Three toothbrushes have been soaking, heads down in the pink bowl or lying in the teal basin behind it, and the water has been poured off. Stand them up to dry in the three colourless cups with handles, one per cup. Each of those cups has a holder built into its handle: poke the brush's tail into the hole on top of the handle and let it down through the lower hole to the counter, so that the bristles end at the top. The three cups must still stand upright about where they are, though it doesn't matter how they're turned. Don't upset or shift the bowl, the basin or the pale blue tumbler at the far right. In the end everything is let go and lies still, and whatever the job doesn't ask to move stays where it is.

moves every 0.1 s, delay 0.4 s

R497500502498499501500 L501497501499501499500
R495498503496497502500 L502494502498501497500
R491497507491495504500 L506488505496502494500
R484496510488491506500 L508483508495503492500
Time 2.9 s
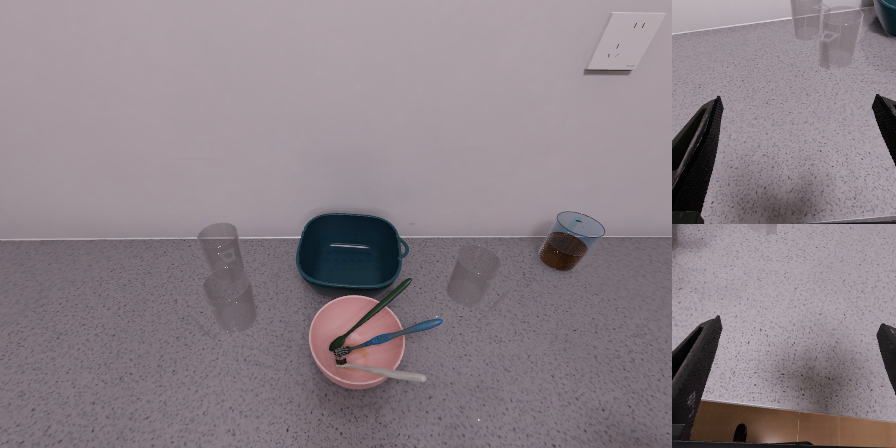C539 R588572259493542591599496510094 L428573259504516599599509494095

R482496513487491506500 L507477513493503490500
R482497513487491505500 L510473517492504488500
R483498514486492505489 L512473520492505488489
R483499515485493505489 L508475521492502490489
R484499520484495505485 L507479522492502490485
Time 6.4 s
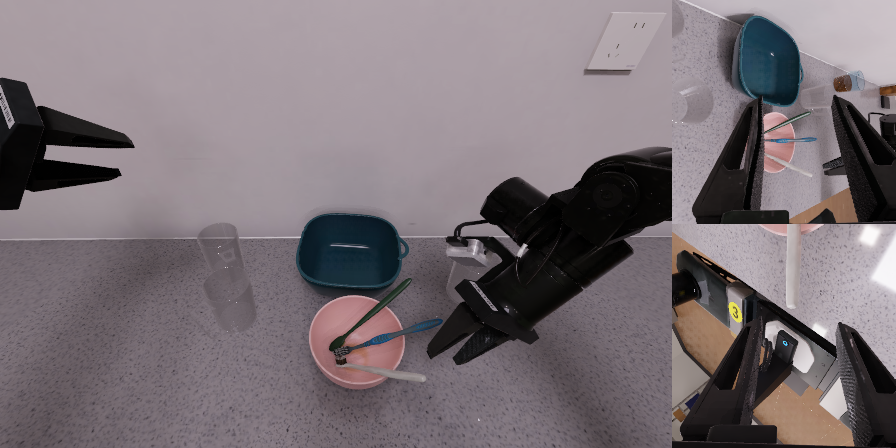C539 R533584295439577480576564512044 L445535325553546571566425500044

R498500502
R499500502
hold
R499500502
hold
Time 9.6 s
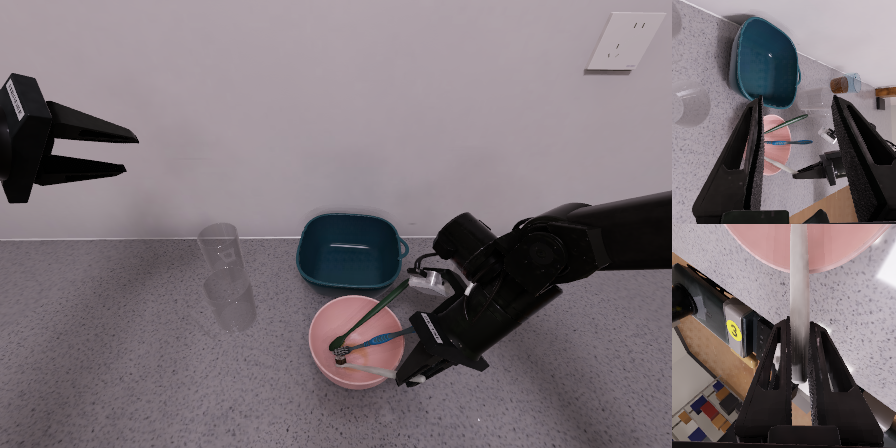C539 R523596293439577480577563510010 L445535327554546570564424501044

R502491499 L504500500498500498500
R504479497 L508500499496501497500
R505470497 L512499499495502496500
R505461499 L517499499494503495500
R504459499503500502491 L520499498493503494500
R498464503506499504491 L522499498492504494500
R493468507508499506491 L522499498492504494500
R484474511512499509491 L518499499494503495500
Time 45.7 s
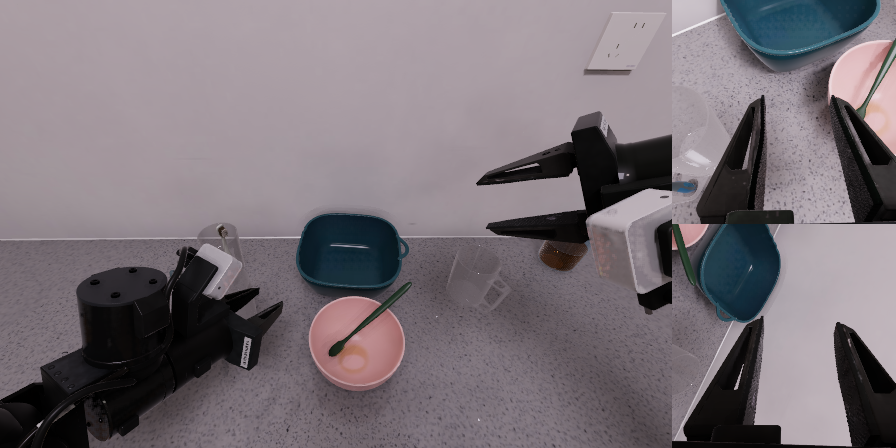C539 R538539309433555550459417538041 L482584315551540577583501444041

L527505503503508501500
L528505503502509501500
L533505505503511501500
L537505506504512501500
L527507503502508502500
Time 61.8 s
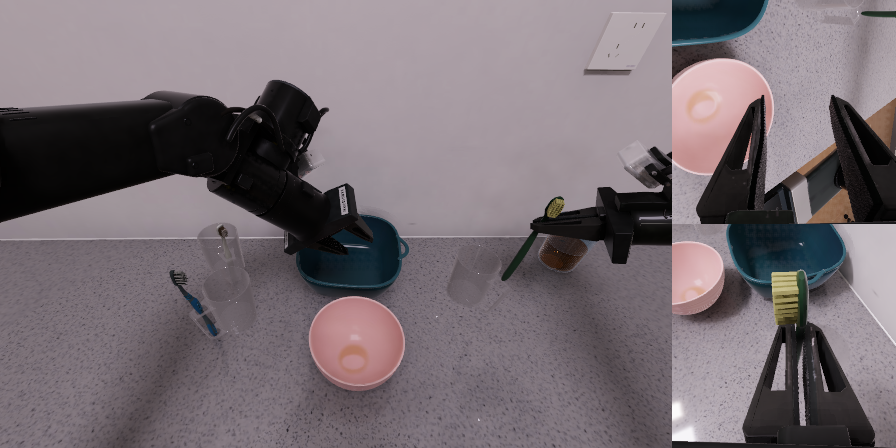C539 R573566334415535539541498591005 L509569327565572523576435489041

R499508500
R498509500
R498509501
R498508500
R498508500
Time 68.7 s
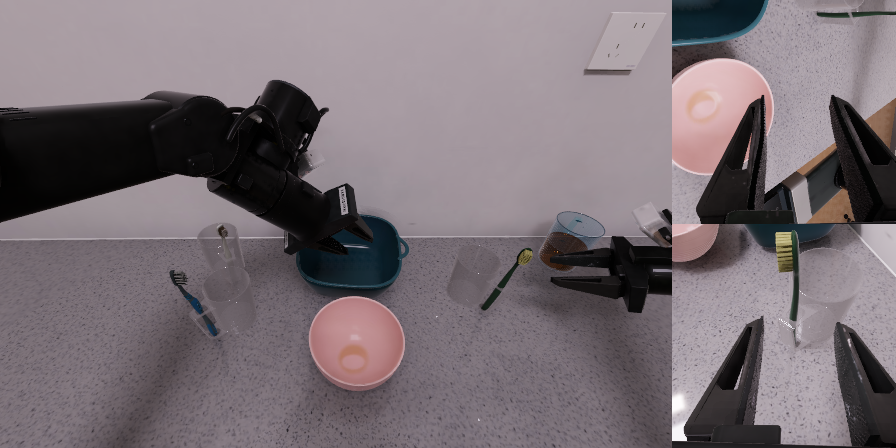C539 R586584329415535538541500591041 L509569327565572523576435489041

hold
hold
hold
hold
hold
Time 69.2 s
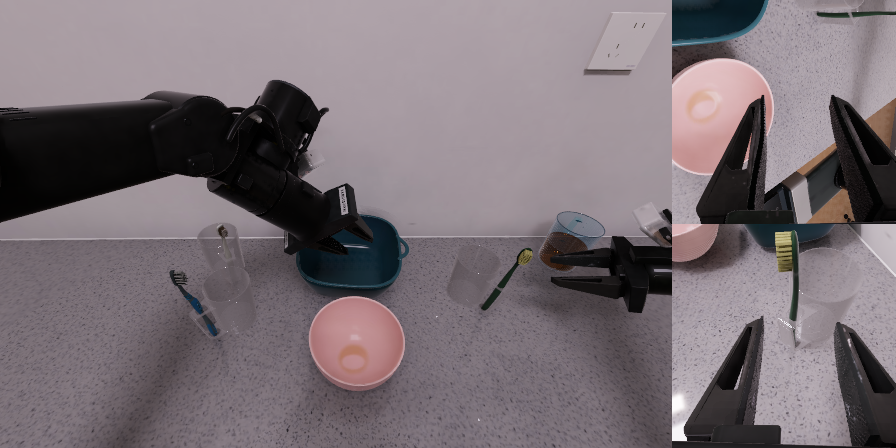C539 R586584329415535538541500591041 L509569327565572523576435489041

hold
hold
hold
hold
hold
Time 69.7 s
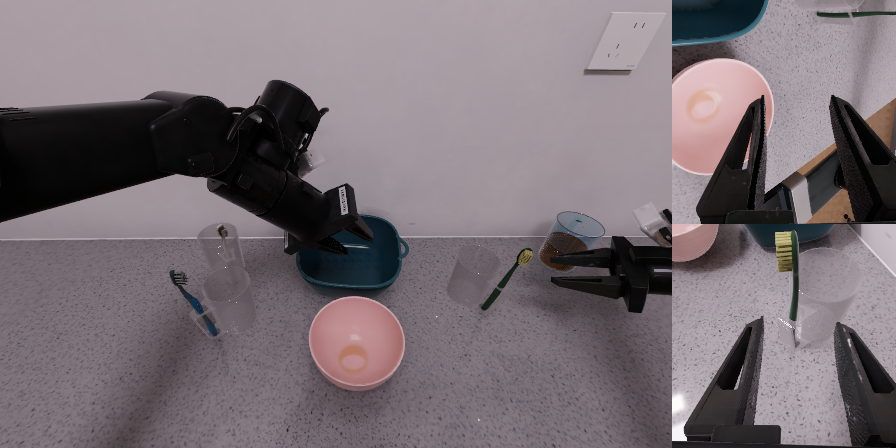C539 R586584329415535538541500591041 L509569327565572523576435489041

done
